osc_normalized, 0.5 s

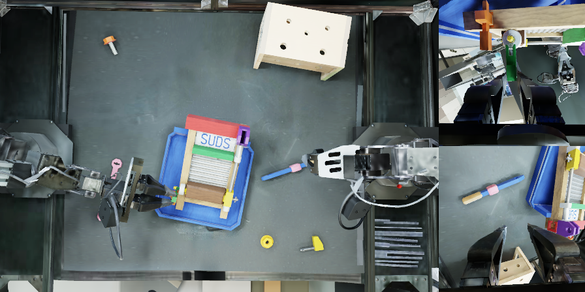R 5 -224 158, 1 38 -92, -8 92 38, 32. L -90 98 128, -24 -94 -24, 87 -32 38, 13. Camera -4 -1 859, 5 -2 -100, 1 -100 2

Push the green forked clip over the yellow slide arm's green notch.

[0.000, 0.000, 0.000, 0.000, 0.000, 0.000, -0.04, -0.002, 0.004, -0.012, 0.000, 0.000, 0.000, 1.00]
